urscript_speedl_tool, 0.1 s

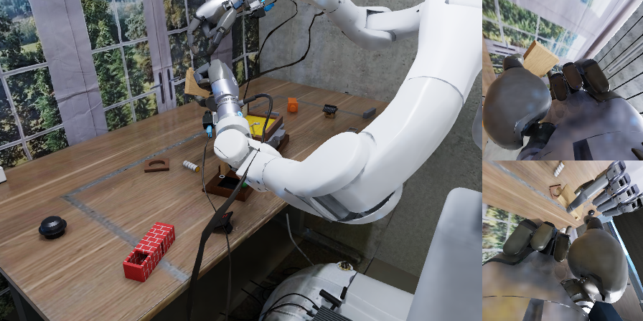R -94 206 962, -18 90 -39, 80 -10 -60, 32, tips -70 -139 229, -68 -182 230, -38 -144 129, -10 -143 128, 2 -156 117. L -113 287 942, -80 15 58, 12 -91 40, 57, tips -71 131 224, -71 201 225, -30 148 125, -9 148 127, 6 160 114. Camera 550, 0 48 88, 100 0 0

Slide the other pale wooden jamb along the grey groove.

speedl(in_tool([0.017, -0.012, 0.001, 0.01, 0.00, 0.04]), a=5) # right
rq_move(171) # right
set_thumb([0.000, 0.000, 0.000]) # right
set_index([0.000, 0.000, 0.000]) # right
set_middle([0.000, 0.000, 0.000]) # right
set_ring([0.000, 0.000, 0.000]) # right
set_little([0.000, 0.000, 0.000]) # right
speedl(in_tool([-0.009, 0.019, -0.005, -0.14, -0.01, 0.13]), a=5) # left
rq_move(142) # left
set_thumb([0.000, 0.000, 0.000]) # left
set_index([0.000, 0.000, 0.000]) # left
set_middle([0.000, 0.000, 0.000]) # left
set_ring([0.000, 0.000, 0.000]) # left
set_little([0.000, 0.000, 0.000]) # left
